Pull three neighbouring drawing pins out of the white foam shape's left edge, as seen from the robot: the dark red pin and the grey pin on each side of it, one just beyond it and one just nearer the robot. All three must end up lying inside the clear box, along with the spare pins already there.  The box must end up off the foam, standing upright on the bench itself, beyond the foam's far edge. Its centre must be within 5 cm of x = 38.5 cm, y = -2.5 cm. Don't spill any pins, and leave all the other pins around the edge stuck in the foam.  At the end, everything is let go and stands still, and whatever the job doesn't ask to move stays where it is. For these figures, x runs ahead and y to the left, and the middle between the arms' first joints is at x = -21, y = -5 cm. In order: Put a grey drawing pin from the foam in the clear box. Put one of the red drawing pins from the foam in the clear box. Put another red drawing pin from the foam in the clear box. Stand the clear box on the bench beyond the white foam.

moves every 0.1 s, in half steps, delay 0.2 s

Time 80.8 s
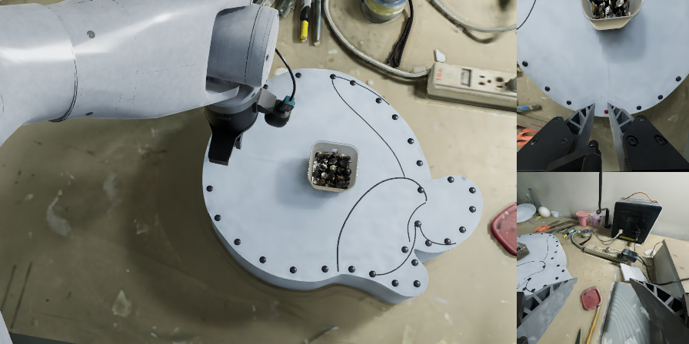C571 R611664295486558580598497519082e598629169 L486684324499600501478501402019e441573283

hold
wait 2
L502504500
L502508502
L502512502
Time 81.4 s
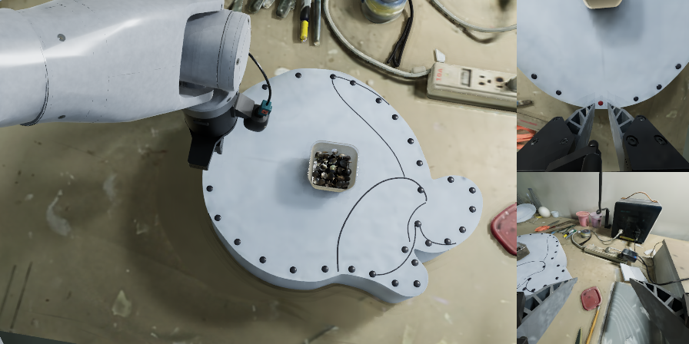C571 R611664295486558580598497519082e598629169 L483686324500600500479500402019e437574283

L502512502
L502512502
L502512500
L500510500
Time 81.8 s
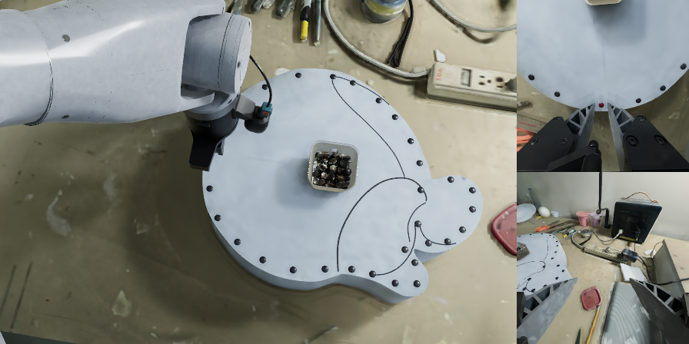C571 R611664295486558580598497519082e598629169 L483688324500600500479500402019e437575284

L500510500
L500510500
L500510500
L500500500
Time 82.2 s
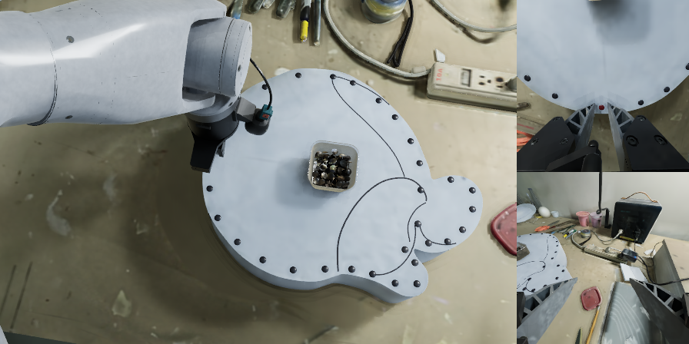C571 R611664295486558580598497519082e598629169 L483689324500600500479500402019e438575285

L500500500
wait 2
L500502500500500500481
L500502500500500500481
L500502498500500500492
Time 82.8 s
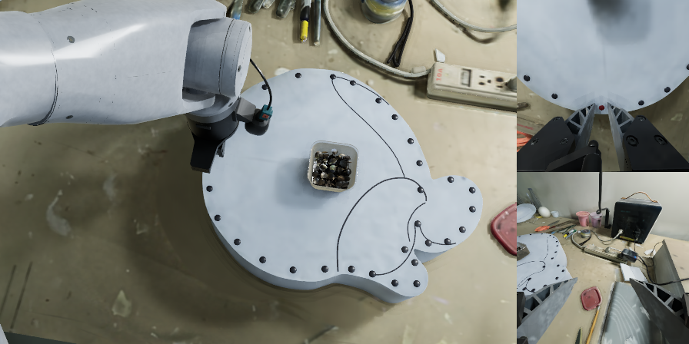C571 R611664295486558580598497519082e598629169 L483689324500600500479500402014e438576285

L500502500500500500493
L500502500500500500493
hold
L500490498
L500478500
L500434500
L500398502
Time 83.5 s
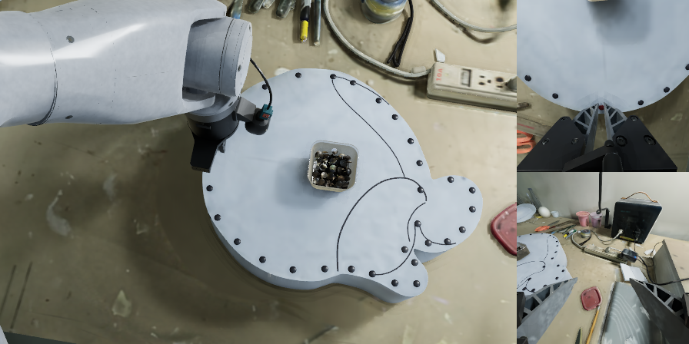C571 R611664295486558580598497519082e598629169 L483688324500600500479500402008e438575284

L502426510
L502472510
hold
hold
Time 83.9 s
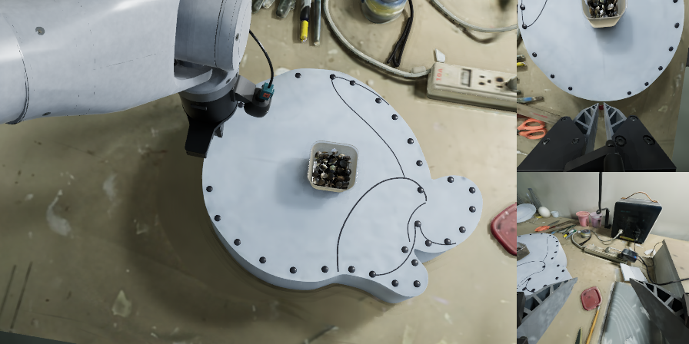C571 R611664295486558580598497519082e598629169 L483675324500600500479500402004e436569278

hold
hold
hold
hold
